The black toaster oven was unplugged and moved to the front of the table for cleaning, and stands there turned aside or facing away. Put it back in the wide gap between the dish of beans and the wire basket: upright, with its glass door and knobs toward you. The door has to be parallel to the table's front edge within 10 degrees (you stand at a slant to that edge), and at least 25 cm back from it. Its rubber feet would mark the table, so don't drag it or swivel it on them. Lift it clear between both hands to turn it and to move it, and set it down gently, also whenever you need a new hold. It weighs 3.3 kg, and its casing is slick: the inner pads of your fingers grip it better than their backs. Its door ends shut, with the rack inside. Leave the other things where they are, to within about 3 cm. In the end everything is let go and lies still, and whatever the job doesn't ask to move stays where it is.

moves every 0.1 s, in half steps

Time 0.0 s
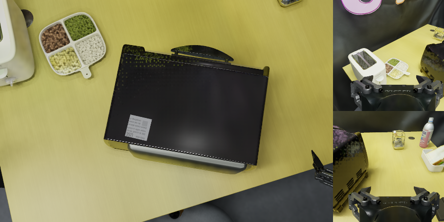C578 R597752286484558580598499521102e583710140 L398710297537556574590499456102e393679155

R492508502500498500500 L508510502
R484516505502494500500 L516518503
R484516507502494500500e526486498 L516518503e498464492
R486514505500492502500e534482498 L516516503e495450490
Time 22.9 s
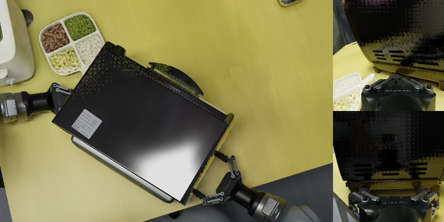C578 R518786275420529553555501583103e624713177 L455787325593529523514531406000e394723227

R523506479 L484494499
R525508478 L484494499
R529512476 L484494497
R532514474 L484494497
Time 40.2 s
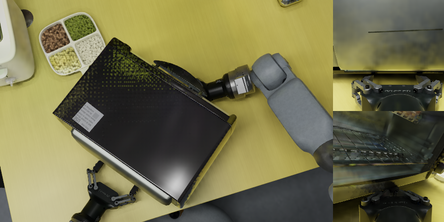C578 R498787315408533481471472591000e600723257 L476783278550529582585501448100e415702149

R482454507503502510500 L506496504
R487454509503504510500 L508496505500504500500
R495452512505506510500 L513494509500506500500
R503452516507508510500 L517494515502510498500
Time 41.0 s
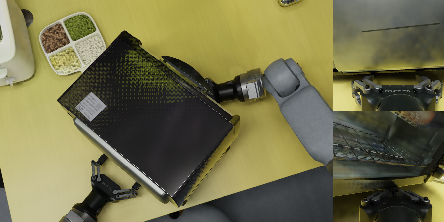C578 R504783317406533489478468592000e607724250 L480783282557529577580501441100e411705154

R497464512509504509500 L511500509
R497464512509504509500 L510502507500506500500
R497462514509504509500 L512500507500508500500
R495460514509504509500 L511500509500506500500
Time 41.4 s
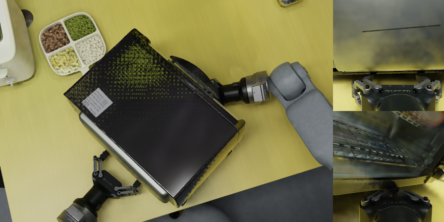C578 R507784317406534492480466592000e609724247 L481783283559530575578501438100e410707156

R491458515511504509500e499510484 L510502507500504498500
R489458513511504509500e497512484 L510502505500506498500
R485458511507502512500 L508500502
R485460511507502512500 L508500504
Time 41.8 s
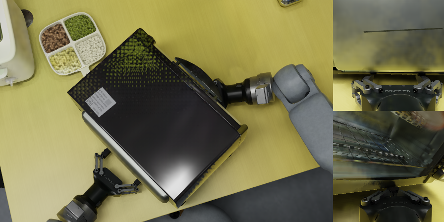C578 R509783318406534495482463591000e610725244 L482783284561530573577501436100e408708158

R487460511507502510500 L510500505500504500500
R491462511509502509500 L510498505
R489462511509502509500 L508498505500504498500
R489462511509502509500 L510498505500504498500
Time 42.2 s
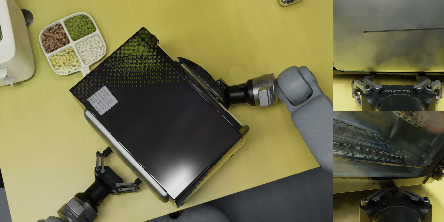C578 R510783318406534497483461591000e611725243 L483783285563530572575500434100e408709159

R491462513509502509500e495510488 L510498507500506500500
R489460511509502509500e491512489 L508498505
R485460511509502509500 L506496506
R483458511509502509500 L508496507502502498500
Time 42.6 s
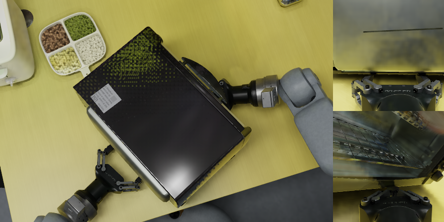C578 R512784319406534499484460590000e611726241 L484783286564531570574501433100e407710161

R487460511509502509500 L511496509502504498500
R485462509507500510500 L508496505
R480462507507500510500 L506496504
R478462507507498510500 L506496502
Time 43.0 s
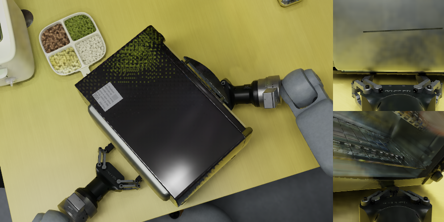C578 R513783319406534501486458590000e611726240 L485783287565530570573501432100e407711162

R478462507505498510500 L506496502
R478462507505498510500 L506496502
R478462507505500510500 L504496502
R476462507505500512500 L504496502
R476462507505500512500 L504496502
R476462507505500510500 L504496504
R477462509505500510500 L504496504
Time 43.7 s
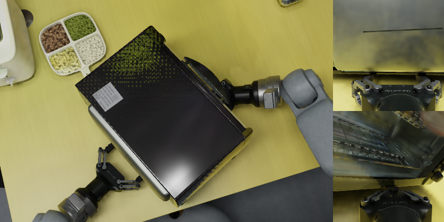C578 R514783319406534501485458590000e611726240 L485783287565530570573501431100e406711162

R477462509505500510500 L504496504
R476460507507500510500 L504496502
R476460507507500510500 L504496502
R478462507505498510500 L506494502
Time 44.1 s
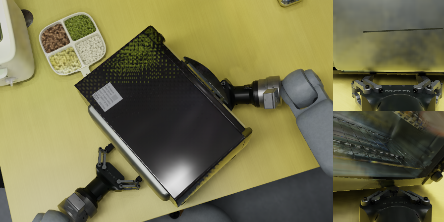C578 R513783319406534501486458590000e611726239 L485784287565530570573501431100e406711162

R500500500500500500500 L500500500500500500500
hold
R496490502
R490482505
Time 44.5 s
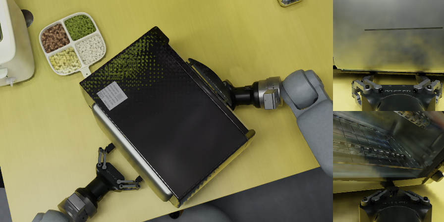C578 R514785319407536501485459590000e612726239 L485784286565530569572502431100e406711162

R490482503
R490482503
R490484505 L500502500
R492488504 L498506498
R492492504 L496508498
R492496504 L496510498
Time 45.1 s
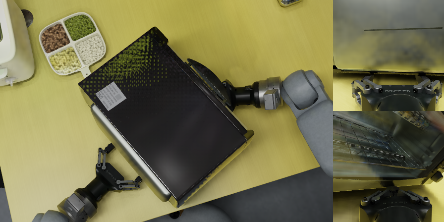C578 R514785319406535501485458590000e612726239 L484784286565530570573501431100e406711162

R494498504 L498510496
R494498504 L498510496
R496500504 L498510496
R496502504 L498512496
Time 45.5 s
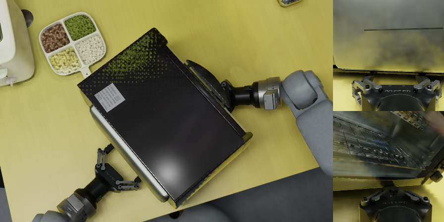C578 R514785319406534501486458590000e611726240 L484785286565530570573501431099e406711162

R498504504e486512499 L498512496
R498506504e484512497 L498512494
R500506504 L498512494
R502508502 L498512494
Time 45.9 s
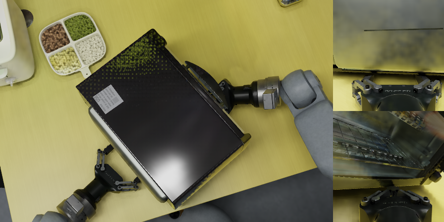C578 R513785320406533501486457589000e609728239 L483786286565530570573501431099e407711162

R504508502 L498512494
R504508502 L498512494
R506508502 L498510494
R506508502 L500508496
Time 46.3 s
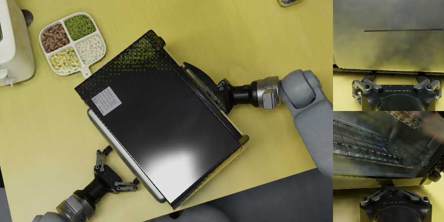C578 R513785320406533501486457589000e609728239 L483787285565530570573501431099e407711162

R506508502 L500506496
R506508500 L500506496
R506506500 L502506496
R506506500 L502506496
R504504500 L502504496
R504504500 L502504498
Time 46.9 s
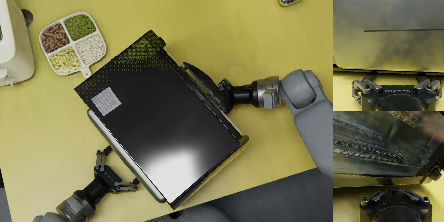C578 R513785320406534501486458589000e609728240 L483787285565530570573501432099e407711162

L500504498
L500504498
L500504498
L500504498
L500504498
L500504498
L500504498
L500504498
R498502496496498500500 L500502498500502500500
R496502492492496502500 L498500496500506500500
R492502493490494503500 L496502496498508500500
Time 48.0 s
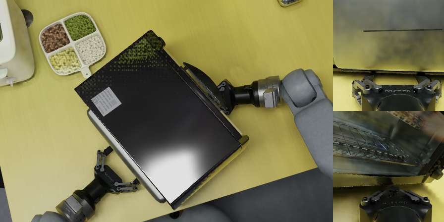C578 R514786319406533499485460590000e608728240 L483787285566529569572501430099e406712163

R489504491490494503500 L494500498500508500500
R490502493490494503500 L492500502500506500500
R494502494492496502500 L492500502
R494500496494496502500 L490500505500504502500
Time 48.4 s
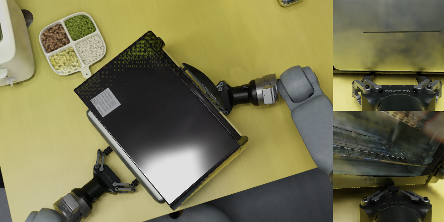C578 R513786317405531493482466592000e606728243 L483787284570529565568500427099e404711165

R494500492492496500500 L490500505500504502500
R490500493490496501500 L488500505500506500500
R492500496494496502500 L488500507
R494500496494496502500 L488500507
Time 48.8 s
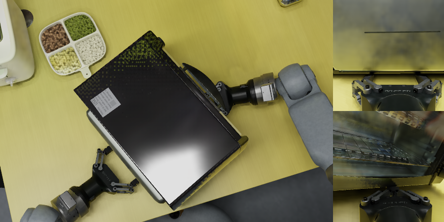C578 R512787315405530488479471593000e604728246 L483787284573529562565499424099e402711167

R494500496494496500500 L488500507502502502500
R494496498 L488498507
R492492498e511488509 L489494509
R494490498e514488507 L494492506
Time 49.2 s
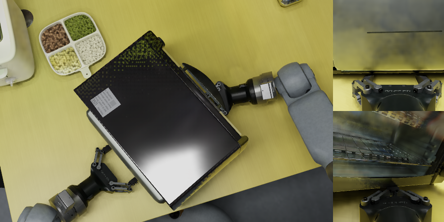C578 R512787315406530487478473594000e604727247 L482787284573529562565500424099e401711168

R492490498 L496490504
R490486501 L498488504
R488482501 L500486504
R488484501 L500486506
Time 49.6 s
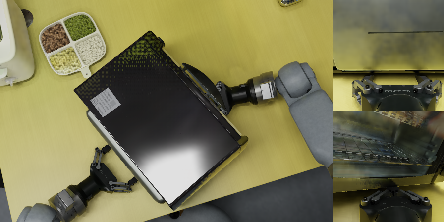C578 R512787315406531486478474594000e606726247 L482787284573530562565499424099e401711167

R486484501 L500486506
R486484501 L500486506
R486484501 L500486506
R486484501 L500486506
R486484501 L502488504
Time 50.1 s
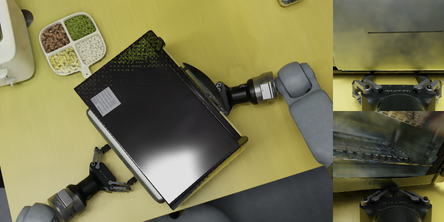C578 R512787315406531486478474594000e606726247 L481787285573530562565500424099e401710167

R488484501 L502490504
R488484503 L504492502
R490486503 L506494500
R490486505 L506494500
R490486505 L506494500
R490486505 L506496500
R490486505 L506496500
R490486505 L506496500
R490486505 L506496500
R490486505 L506496500
R490486505 L506496500
R486478507 L506490500
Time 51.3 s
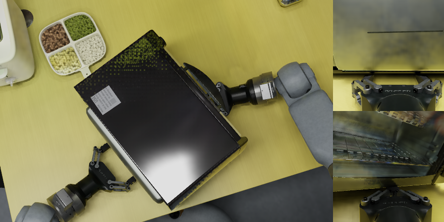C578 R512787314406532486477475594000e606726247 L481786285572530562565500424100e400710167

R485470509 L506486500
R485472509 L506488500
R487474509502500506500 L508494498
R487476509502500506500 L508498496
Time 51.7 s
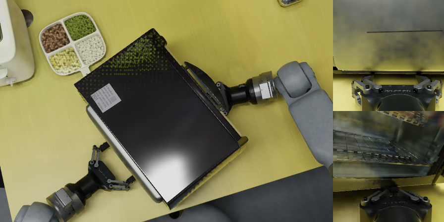C578 R512786314406532486477475594000e606726247 L481785286572529562565501424100e400710167

R487476509502500506500 L508500496
R487476511502500506500 L508498496
R487476511502500506500 L508498496
R487476511502502506500 L508498496
R487478511502502506500 L508500496
R487478509502500506500 L508500496
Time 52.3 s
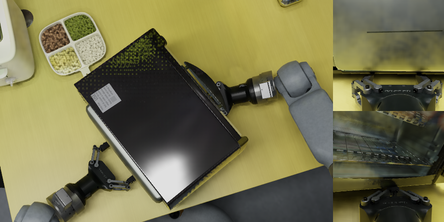C578 R512786314406532486477475594000e606726247 L481785286572529562565501424100e400710167

R487478509502500506500 L508500496
R487478509502500506500 L508500496
R487478511502500506500 L506500496
R487478511502502506500 L506500496
R487476511504502506500 L508500496
R487476509504500506500 L508500496
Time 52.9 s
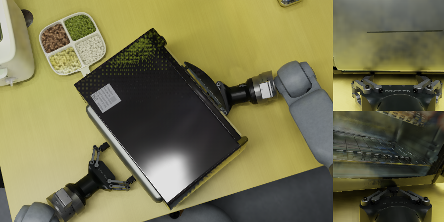C578 R512786314406532486477475594000e606726247 L481785286572529562565501424100e400710167

R486478507502500506500 L506500496
R486480507502500506500 L506500496
R487480509502500506500 L506500496
R487478509502500506500 L506500496
R489480509 L506500496
R489482509 L506500496
R489482509 L506500496
R489478509 L506496496
R491474509 L506492496
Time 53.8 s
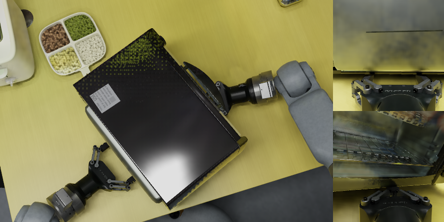C578 R511785314406532486477475594000e606726247 L481784285572530562565500424100e400710167

R491468509 L506488496
R491464509 L506484498
R495464508502504506500 L506484504500504500500
R498464508502508506500 L506484508500508500500
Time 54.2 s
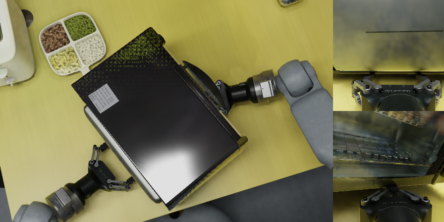C578 R511782315406531487479474594000e608725246 L481783285573530561564500423100e399709168

R506468508502514504500e535490476 L509484515500514500500
R512474505502516504500e538490466 L511484523502518500500
R518480499500518504500 L512488527502520498500
R516482497500520504500 L508498526500522500500
